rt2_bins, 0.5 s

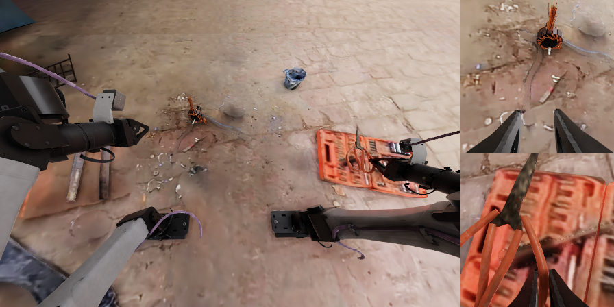R 198 -536 107, 63 12 -77, 4 -99 -13, 9. L 278 266 225, 62 -25 -74, -17 -97 18, 28. Camera 57 -2 560, 37 -1 -93, -2 -100 0

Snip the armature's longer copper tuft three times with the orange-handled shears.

0 123 110 99 113 134 128 255 128 128 128 128 128 128 177
